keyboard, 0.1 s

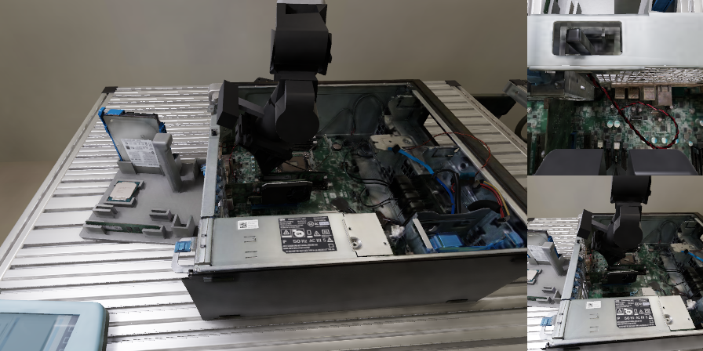R 14 385 380, -45 89 -2, -7 -1 100, 0. Camera 451, 1 73 69, 100 -2 0

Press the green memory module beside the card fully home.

> f3 w1
